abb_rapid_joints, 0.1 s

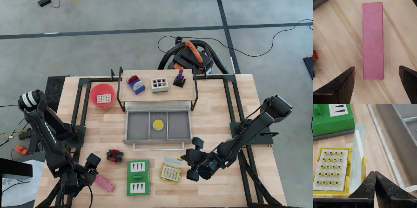R joints 38 91 51 -18 35 41, -142 -117 111, 19 70 -68, 97 -25 0, 0. L joints -65 76 39 -35 -13 -32, -222 316 81, -19 -31 -93, -86 51 0, 51. Camera -291 -10 1029, 43 2 -90, -2 -100 -3
T_ROB_R: MoveAbsJ [38.2,91.1,50.5,-17.6,35.3,41.3], vmax, fine, tool0;
T_ROB_R: g_MoveTo 0.0;
T_ROB_L: MoveAbsJ [-64.7,76.3,39.5,-34.7,-12.8,-31.6], vmax, fine, tool0;
T_ROB_L: g_MoveTo 50.9;

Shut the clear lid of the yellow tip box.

T_ROB_R: MoveAbsJ [41.7,96.4,58.2,-22.2,37.2,45.5], vmax, fine, tool0;
T_ROB_L: g_MoveTo 49.6;
